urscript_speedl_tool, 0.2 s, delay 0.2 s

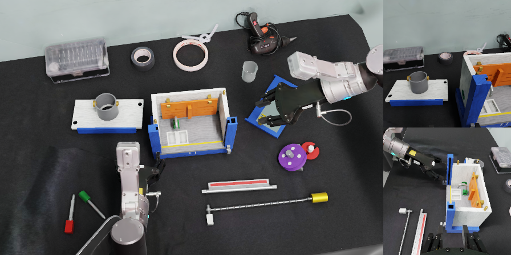R 149 901 443, -84 53 -9, -10 0 99, 30. L -126 1030 387, -2 46 89, 100 -2 3, 69. Camera 1110, 0 91 41, 100 0 0

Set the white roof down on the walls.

speedl(in_tool([-0.003, -0.001, 0.001, 0.00, 0.00, 0.00]), a=5) # right
rq_move(147) # right
speedl(in_tool([0.017, -0.099, 0.105, -0.06, 0.08, 0.04]), a=5) # left
rq_move(0) # left
